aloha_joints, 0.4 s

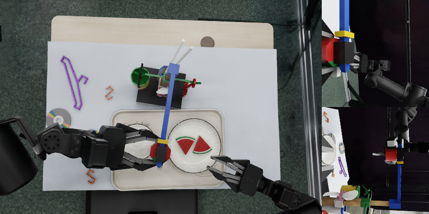R joints 28 -45 27 -79 -34 -57 48, 183 -186 182, 39 92 0, 92 -39 0, 21. L joints -20 58 -57 -126 30 7 -39, 233 -14 295, -15 -94 -32, -99 16 -2, 44. Camera 298 16 867, 6 -8 -100, 1 -100 8
[-0.350, 1.009, -0.990, -2.203, 0.522, 0.126, -0.682, 0.41, 0.482, -0.786, 0.474, -1.386, -0.595, -1.003, 0.832, 0.20]

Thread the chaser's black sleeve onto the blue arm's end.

[-0.361, 0.997, -0.983, -2.189, 0.527, 0.130, -0.691, 0.00, 0.482, -0.786, 0.474, -1.386, -0.595, -1.003, 0.832, 0.20]
